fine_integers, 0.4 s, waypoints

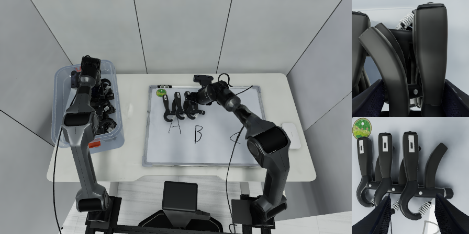R 437 -63 141, 35 27 -90, 13 -96 -24, 47. L 506 416 128, 17 29 -94, 97 14 22, 57. Camera -89 6 961, 47 2 -88, 3 -100 -1
43705,-6307,14066,-28218,-1241,-5415,4668,50613,41583,12809,-19552,-23282,-5262,5718

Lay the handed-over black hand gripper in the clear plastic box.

44378,-6595,13612,-28223,-1453,-5783,4664,51034,42589,11338,-19251,-23370,-5834,1598
